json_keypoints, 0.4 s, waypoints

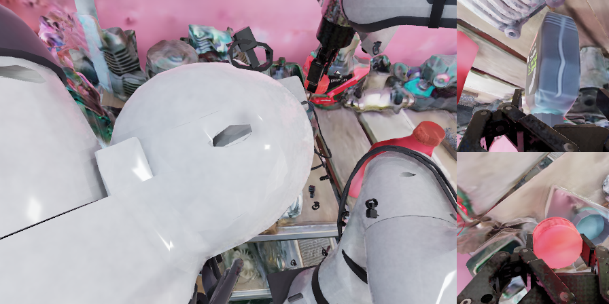R 438 -392 219, 0 -2 -100, -72 70 -1, 55. L 358 -298 154, 35 -57 -74, 77 62 -11, 88. Camera -107 -6 698, 59 -21 -78, -21 -97 10
{"right": {"points": [438.2, -389.6, 339.1, 464.8, -418.2, 219.5, 410.6, -365.8, 218.7]}, "left": {"points": [315.6, -229.3, 243.1, 399.6, -264.5, 148.2, 316.2, -331.7, 160.4]}}

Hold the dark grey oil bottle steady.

{"right": {"points": [429.7, -363.4, 346.9, 440.4, -379.0, 227.0, 418.4, -350.3, 226.8]}, "left": {"points": [320.0, -215.5, 237.2, 405.7, -262.7, 149.3, 313.7, -318.5, 155.6]}}
